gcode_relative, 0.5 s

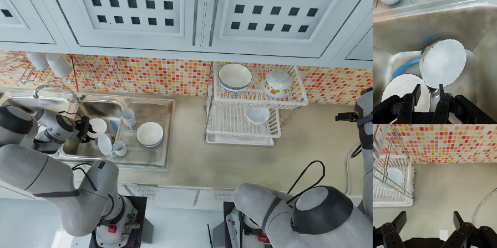R 348 -655 394, 48 -1 -88, -1 -100 0, 88. L 428 565 -44, 19 -35 -92, -98 -3 -19, 39. Camera -156 -5 1109, 52 1 -85, 5 -100 2

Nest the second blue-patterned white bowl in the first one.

T1 G91 G1 X0.0 Y0.0 Z0.0 A0.0 B0.0 C0.0 S88.0
T2 G91 G1 X10.1 Y18.5 Z-15.1 A12.1 B-3.4 C4.2 S40.1
